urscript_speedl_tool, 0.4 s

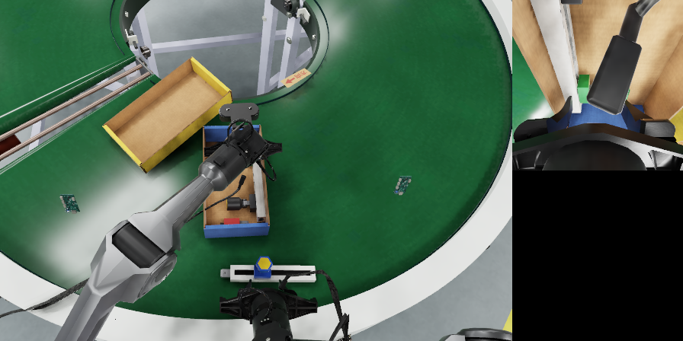R 59 768 177, 0 78 63, 100 0 0, 51. L 10 802 487, -2 88 47, -100 2 -9, 58. Camera 850, 5 88 48, 100 -5 0

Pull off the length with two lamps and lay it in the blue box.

speedl(in_tool([0.000, 0.000, -0.001, 0.00, 0.00, 0.00]), a=5) # right
rq_move(100) # right
speedl(in_tool([-0.041, -0.006, -0.078, 0.09, -0.09, 0.01]), a=5) # left
rq_move(77) # left
